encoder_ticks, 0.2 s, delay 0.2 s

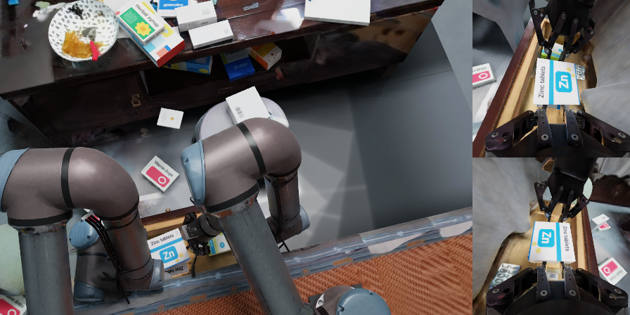R joints 103 -24 132 -202 -59 95, 317 96 210, -5 51 -86, 99 16 4, 33. L joints 78 -28 141 -197 -112 -112, 298 223 214, -17 -34 -93, -96 -16 23, 32. Camera 67 2 1695, 31 -8 -95, -24 -97 0
3216,1770,3548,-250,1378,3126,33,2935,1726,3652,-193,773,773,32

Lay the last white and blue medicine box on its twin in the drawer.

3230,1800,3526,-268,1377,3141,32,2950,1757,3639,-209,773,789,32
